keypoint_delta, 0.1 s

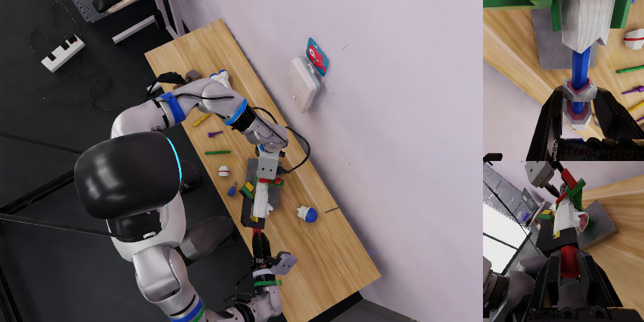R 50 956 60, -11 22 97, 72 69 -8, 19. L 70 963 291, -5 100 3, -99 -6 14, 32. Camera 1067, 0 96 27, 100 0 0

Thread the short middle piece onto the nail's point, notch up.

R500500500514513498486487501 L496500471532502494469498502
